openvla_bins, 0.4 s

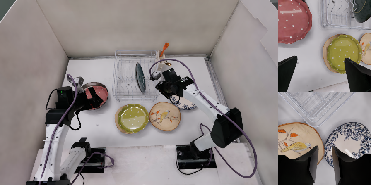R 160 -3 940, -23 2 97, 62 -77 16, 28. L -240 46 832, 29 -32 90, 92 -17 -36, 90. Camera 968, -1 -52 -86

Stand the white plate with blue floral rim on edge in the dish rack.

188 173 139 159 138 46 80 128 128 128 128 128 128 255
